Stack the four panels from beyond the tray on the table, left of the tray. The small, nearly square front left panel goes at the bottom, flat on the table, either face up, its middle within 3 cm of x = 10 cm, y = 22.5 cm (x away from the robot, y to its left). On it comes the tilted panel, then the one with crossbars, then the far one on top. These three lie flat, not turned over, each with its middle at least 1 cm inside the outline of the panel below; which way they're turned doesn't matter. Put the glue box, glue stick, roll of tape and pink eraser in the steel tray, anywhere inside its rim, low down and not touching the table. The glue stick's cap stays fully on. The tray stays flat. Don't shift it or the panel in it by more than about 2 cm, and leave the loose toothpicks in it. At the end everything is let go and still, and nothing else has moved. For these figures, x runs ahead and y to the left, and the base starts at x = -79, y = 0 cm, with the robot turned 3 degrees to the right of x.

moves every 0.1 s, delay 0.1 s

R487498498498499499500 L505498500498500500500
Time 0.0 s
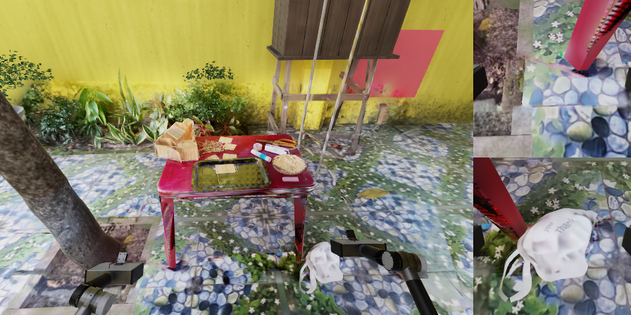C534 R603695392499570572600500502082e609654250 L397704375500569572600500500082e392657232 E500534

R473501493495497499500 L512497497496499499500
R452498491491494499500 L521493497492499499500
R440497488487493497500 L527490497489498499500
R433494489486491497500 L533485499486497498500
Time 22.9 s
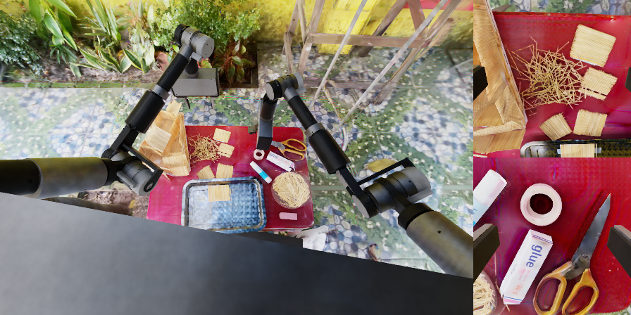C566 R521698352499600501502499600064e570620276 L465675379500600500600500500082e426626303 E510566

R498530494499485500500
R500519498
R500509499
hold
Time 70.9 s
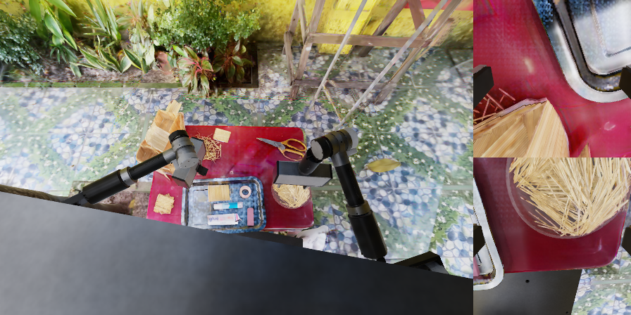C566 R545690305500600501600500493082e587646232 L461707324499600500466499406075e389643275 E510566

L533495566
L530495566
L530495567500499500500
L530496565
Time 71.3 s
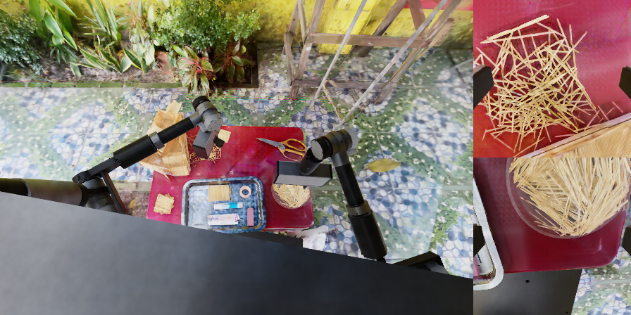C566 R545690305500600501600500493082e587646232 L475706352499600500468500405075e407636294 E510566

L525503554501498500500
L519510541
L511513521
L502515505
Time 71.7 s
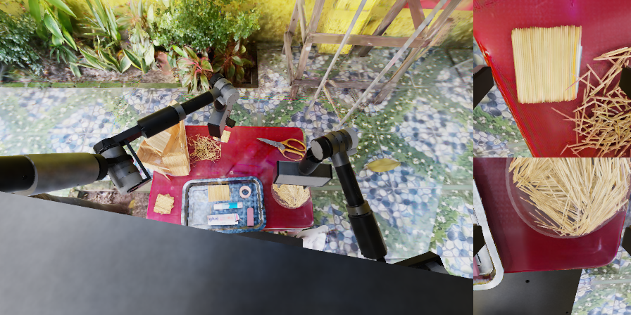C566 R545690305500600501600500493082e587646232 L484709372500600501470501405075e422624308 E510566

L501507501e500495505
Le498497504
hold
hold
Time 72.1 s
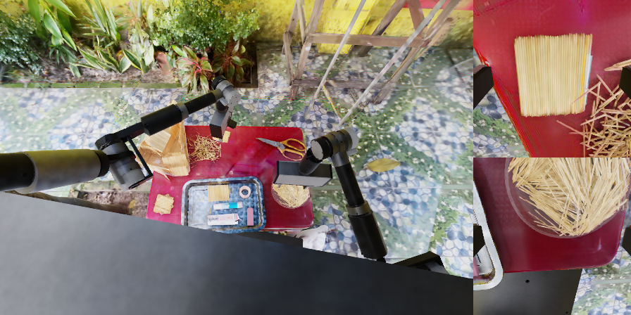C566 R545690305500600501600500493082e587646232 L485712372500600500469500405075e423622310 E510566

hold
L499507502
L498514504
L498514502
L500512500
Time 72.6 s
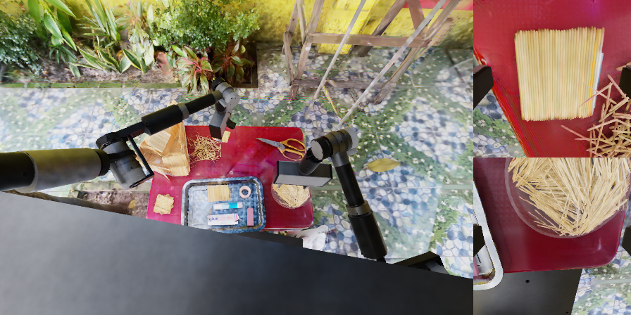C566 R545690305500600501600500493082e587646232 L484716373500600501470500405075e424621310 E510566

L500509500
L500505500e499495506
L500502500e498495506
hold
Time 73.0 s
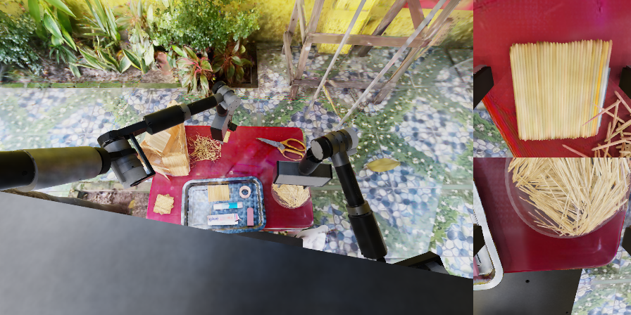C566 R545690305500600501600500493082e587646232 L485719373500600500469501405075e425620311 E510566

hold
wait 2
L500501500
L500502500
L500502500499500500495
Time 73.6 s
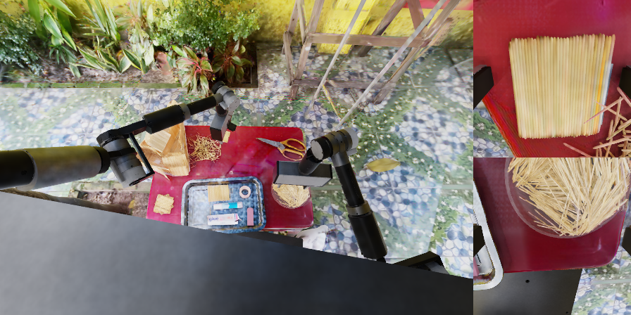C566 R545690305500600501600500493082e587646232 L485720373500600501469500405075e425620312 E510566

L500503500499500500495
L499502500500500500489
L500500500500500500489
L500500499500500500489
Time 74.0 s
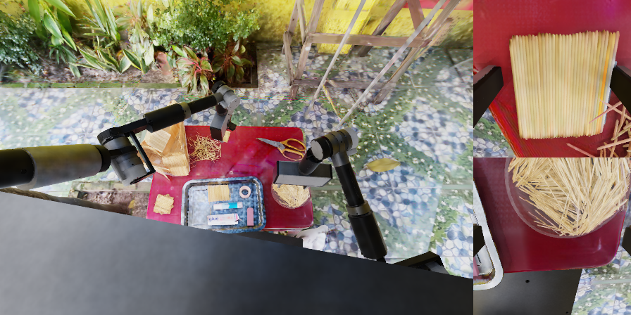C566 R545690305500600501600500493082e587646232 L485720374500600500470500405062e425619312 E510566

L500499500500500500489
L500500500500500500489
L501500500500500500489
L500500500500500500495
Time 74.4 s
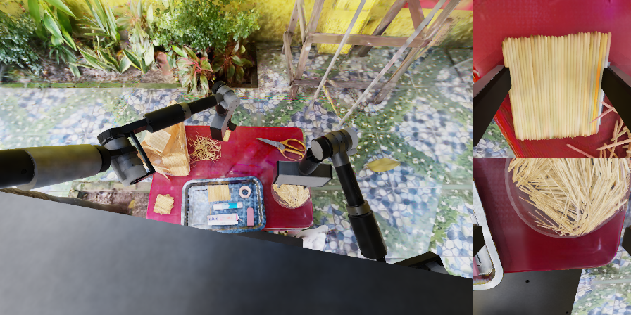C566 R545690305500600501600500493082e587646232 L485720374500600500470500405053e425619312 E510566

L500500500500501500495
L500491500500500500495
L500481500500500500505
L500480500e487498506
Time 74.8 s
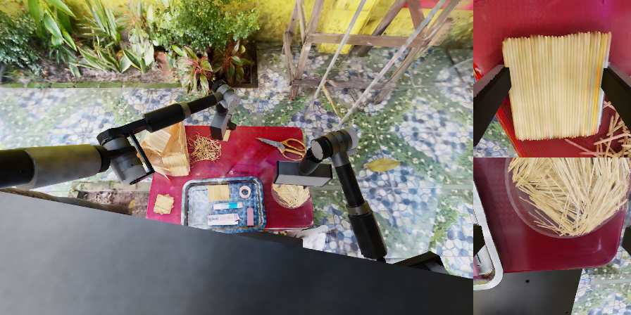C566 R545690305500600501600500493082e587646232 L485717374500600500469500405053e424619312 E510566

L500482500e488497507
L498490501
L500497501
hold
